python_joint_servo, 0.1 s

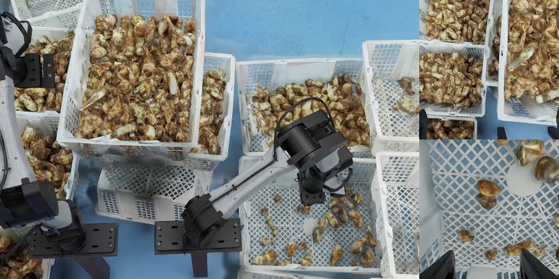R joints -61 158 81 -15 0 29, 183 -478 143, -1 2 -100, -100 0 1, 51. L joints 13 77 99 -83 6 11, 276 197 702, 49 1 -87, 1 -100 -1, 98. Camera -352 -164 1627, 44 -2 -90, -4 -100 0
right.servo_j([-1.061, 2.751, 1.419, -0.257, -0.004, 0.507])
right.gripper.move(0.051)
left.servo_j([0.234, 1.341, 1.726, -1.457, 0.100, 0.200])
left.gripper.move(0.098)

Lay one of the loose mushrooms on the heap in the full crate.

right.servo_j([-1.064, 2.757, 1.425, -0.255, -0.002, 0.507])
right.gripper.move(0.050)
